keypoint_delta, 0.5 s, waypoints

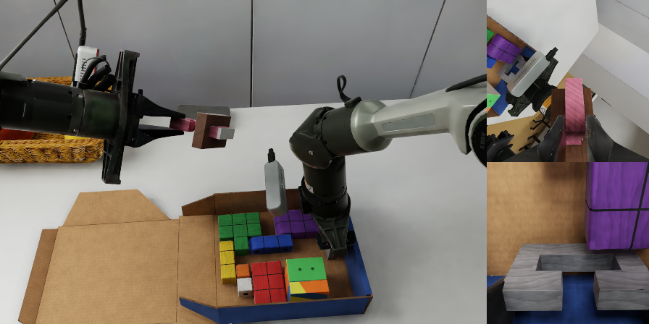R 141 616 397, 20 98 1, -7 0 100, 75. L -94 403 428, 83 47 30, 19 -75 63, 14. Camera 652, 0 75 66, 100 0 0

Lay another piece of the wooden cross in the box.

R502502503497500484497500514 L500500500497510491503489509
